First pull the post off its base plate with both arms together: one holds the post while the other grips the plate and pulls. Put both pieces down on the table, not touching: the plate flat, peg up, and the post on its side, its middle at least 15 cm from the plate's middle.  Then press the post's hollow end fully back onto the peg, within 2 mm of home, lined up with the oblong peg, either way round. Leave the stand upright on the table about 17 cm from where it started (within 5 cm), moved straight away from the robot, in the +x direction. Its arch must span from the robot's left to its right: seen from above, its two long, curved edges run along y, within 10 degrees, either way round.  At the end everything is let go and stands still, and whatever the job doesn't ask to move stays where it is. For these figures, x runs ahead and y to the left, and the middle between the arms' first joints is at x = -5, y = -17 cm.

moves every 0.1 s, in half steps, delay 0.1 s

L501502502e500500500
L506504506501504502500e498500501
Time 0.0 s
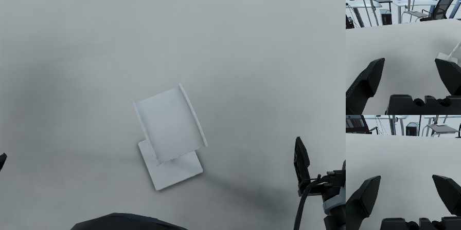C574 R558650287495527596600506504082e533645208 L436634280558526577580498440082e437641216

L514508512500508504500e495498503
L522512522501510506500e494498506
L530518527502514508500e492498507
L539522531502518508500e491496508
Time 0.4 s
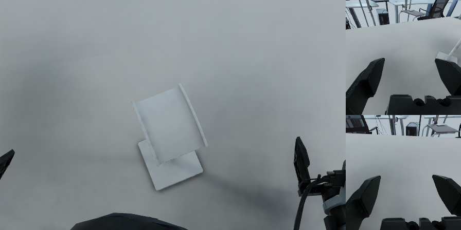C574 R558650287495527596600506504082e533645208 L439635283561526574577500436082e436641217

L550526533503520510500e489496509
L559530533503522510500e489496509
L568534529504524507500e489496509
L577534524504526507500e487494510
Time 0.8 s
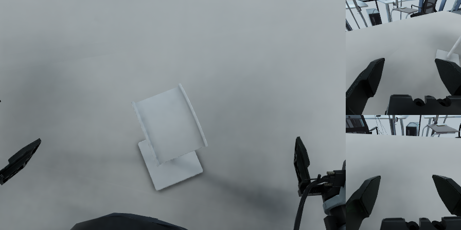C574 R558650287495527596600506504082e533645208 L447640289568528567569504428082e434640218

L585536518505528504500e487494510
L589536510505528501500e489494509
L593538501506526499500e491496508
L595536493505526497500e491496508
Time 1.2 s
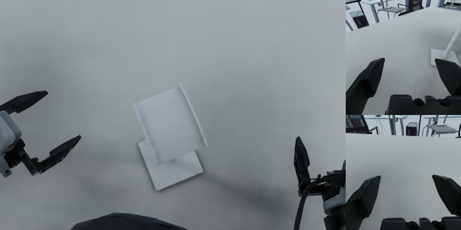C574 R558650287495527596600506504082e533645208 L461647292578528556557508418082e432639220

L596534481503524494500e491494508
L591532474502522492500e492494507
L586528465501522490500e493496504
L579524461501520490500e494496506
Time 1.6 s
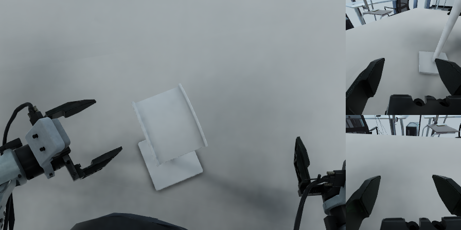C574 R558650287495527596600506504082e533645208 L477653289585525545545507411082e431638221

L571520458498518489500e493496504
L561516457498514489500e493496504
L552514458498512489500e494496501
L541508464499510491500e496496500
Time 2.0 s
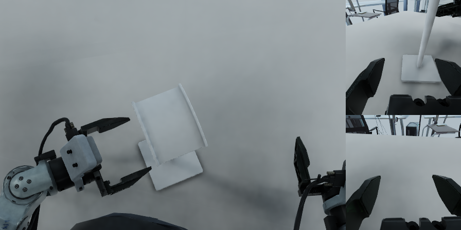C574 R558650287495527596600506504082e533645208 L489658282591521537537503407082e430638222

L530504473499508494500e497498502
L519500482500504496500e498498501
L511498491e498498501
L504496495
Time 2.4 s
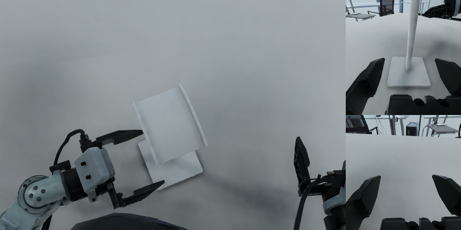C574 R558650287495527596600506504082e533645208 L494659278593519533533501406082e429637222

L503496498
L502496499
L503496498
L502494499
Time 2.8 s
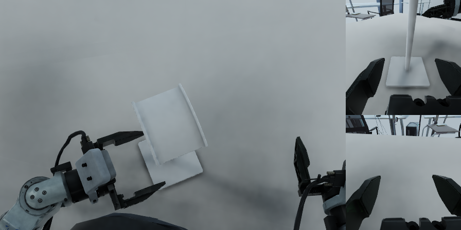C574 R558650287495527596600506504082e533645208 L494659278593519533533501406082e429637222

L502496499
L502496499
hold
hold
hold
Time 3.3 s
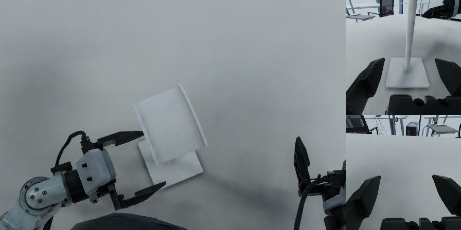C574 R558650287495527596600506504082e533645208 L494659278593518533533501406082e429637222

hold
hold
R491498501505496492460 L510500506500500500460
R482498501509492483460 L522500510500500500460
R478498502510488478463 L529500513498500501468
